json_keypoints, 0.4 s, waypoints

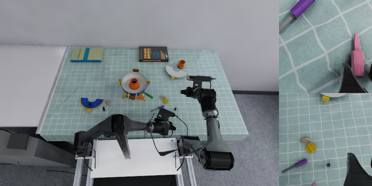R 261 -319 244, 59 -6 -81, -8 -100 1, 24. L 153 -202 18, 44 -24 -87, -47 -88 0, 30. Camera -194 -8 968, 52 -2 -85, -1 -100 2
{"right": {"points": [190.6, -311.8, 340.8, 262.8, -297.1, 243.6, 259.1, -341.2, 244.2]}, "left": {"points": [100.4, -173.5, 121.8, 141.3, -224.3, 17.9, 165.0, -179.7, 17.7]}}

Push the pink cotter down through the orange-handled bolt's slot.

{"right": {"points": [191.7, -313.2, 341.4, 265.1, -298.9, 244.9, 261.0, -343.5, 245.6]}, "left": {"points": [100.3, -173.3, 121.6, 148.3, -210.7, 17.8, 158.0, -193.2, 17.8]}}
